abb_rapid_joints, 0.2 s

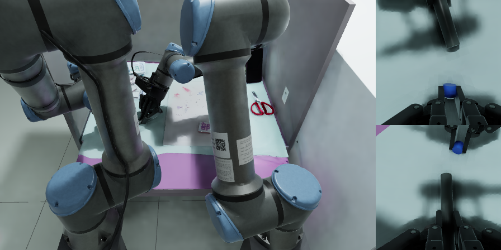R joints 107 -58 104 -122 -57 -115, 439 165 16, -35 46 -82, 80 60 0, 15. L joints -62 -93 -142 -36 82 98, 383 277 15, 5 -13 -99, -94 -33 0, 15. Camera -335 6 756, 71 -2 -70, -1 -100 1
T_ROB_R: MoveAbsJ [107.2,-58.0,103.6,-122.1,-57.1,-114.7], vmax, fine, tool0;
T_ROB_R: g_MoveTo 15.5;
T_ROB_L: MoveAbsJ [-61.9,-93.5,-141.6,-35.9,82.0,98.1], vmax, fine, tool0;
T_ROB_L: g_MoveTo 15.2;

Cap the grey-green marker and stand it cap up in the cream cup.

T_ROB_R: MoveAbsJ [106.9,-58.2,103.2,-120.8,-56.8,-114.6], vmax, fine, tool0;
T_ROB_R: g_MoveTo 0.0;
T_ROB_L: MoveAbsJ [-62.4,-92.8,-141.6,-36.0,82.1,98.1], vmax, fine, tool0;
T_ROB_L: g_MoveTo 0.0;
